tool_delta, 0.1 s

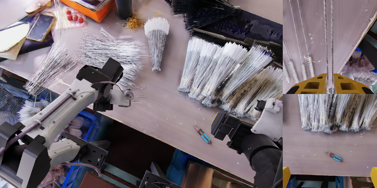R 257 455 22, 20 86 48, 92 0 -38, 94. L -131 714 130, -5 100 -7, 1 -7 -100, 6. Camera 784, 1 97 23, 100 -1 0

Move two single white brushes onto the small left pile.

R500500500 L469467464505504486494
